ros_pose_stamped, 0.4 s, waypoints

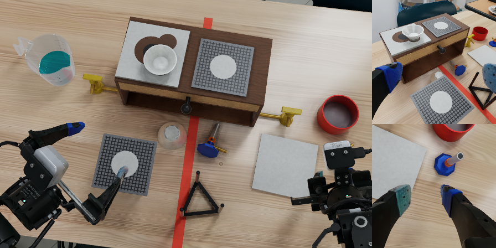R 275 -273 92, 61 -2 -79, 26 -94 22, 33. L 224 125 235, 79 -57 -23, -58 -81 0, 94. Camera 66 -31 899, 31 5 -95, 16 -99 0
right_pose: {position: {x: 0.2749, y: -0.2729, z: 0.0922}, orientation: {x: 0.934, y: 0.159, z: 0.314, w: 0.066}}
right_gripper: {position: 0.0333}
left_pose: {position: {x: 0.2240, y: 0.1254, z: 0.2348}, orientation: {x: 0.748, y: -0.241, z: 0.589, w: 0.190}}
left_gripper: {position: 0.0936}

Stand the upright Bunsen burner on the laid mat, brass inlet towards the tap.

right_pose: {position: {x: 0.2969, y: -0.3005, z: 0.1034}, orientation: {x: 0.964, y: -0.046, z: 0.261, w: 0.023}}
right_gripper: {position: 0.0347}
